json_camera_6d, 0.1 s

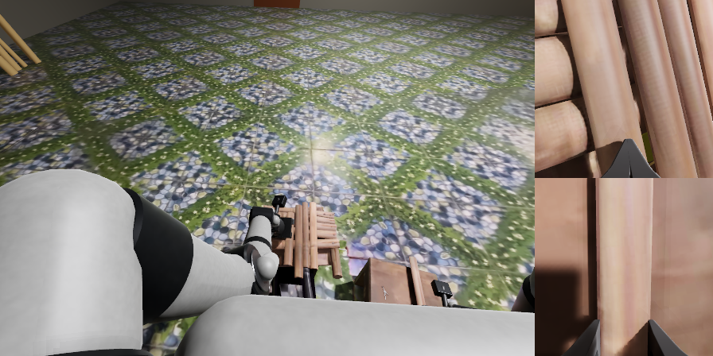R 496 446 751, 5 46 88, 97 20 -16, 24. L 77 191 867, 51 32 80, 85 -6 -52, 0. Base. Camera 1088, 2 -71 -71
{"right": {"position": [0.496, 0.446, 0.751], "rotation": [0.254, -0.862, 0.439, 0.966, 0.203, -0.160], "gripper": 0.024}, "left": {"position": [0.077, 0.191, 0.867], "rotation": [0.113, -0.946, 0.302, 0.855, -0.063, -0.515], "gripper": 0.000}, "base": [0.000, 0.000, 0.000]}

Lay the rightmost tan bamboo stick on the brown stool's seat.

{"right": {"position": [0.498, 0.450, 0.754], "rotation": [0.251, -0.865, 0.434, 0.967, 0.201, -0.158], "gripper": 0.000}, "left": {"position": [0.076, 0.193, 0.866], "rotation": [0.108, -0.943, 0.313, 0.858, -0.070, -0.509], "gripper": 0.000}, "base": [0.000, 0.000, 0.000]}
